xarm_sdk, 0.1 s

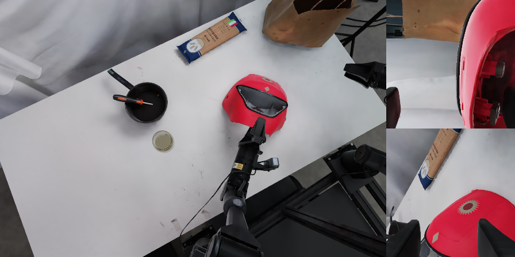R 271 -347 237, 78 38 -49, -28 -50 -82, 39. L 265 -31 174, 62 -78 -12, -7 10 -99, 74. Camera 233 214 896, 17 -9 -98, -49 -87 0
right.set_servo_cartesian([270.6, -347.1, 236.6, -121.0, -16.6, -54.3])
right.set_gripper_position(330)
left.set_servo_cartesian([264.9, -30.9, 174.3, -96.9, 0.5, -141.5])
left.set_gripper_position(632)

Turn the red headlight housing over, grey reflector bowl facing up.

right.set_servo_cartesian([270.6, -347.2, 236.7, -121.0, -16.7, -54.3])
right.set_gripper_position(340)
left.set_servo_cartesian([249.9, -10.6, 165.5, -101.8, 0.5, -141.4])
left.set_gripper_position(638)
